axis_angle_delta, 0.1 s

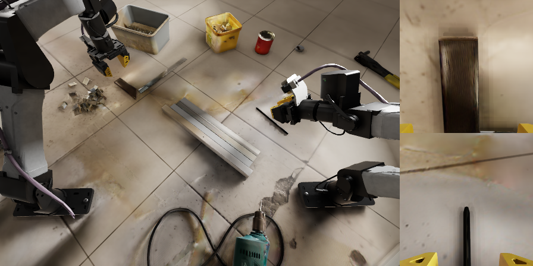R 273 -272 74, 60 47 -65, 61 -80 -1, 33. L 455 292 83, -1 0 -100, 76 -65 -1, 57. Camera -82 -1 552, 48 -2 -88, -3 -100 1

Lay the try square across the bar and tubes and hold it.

done
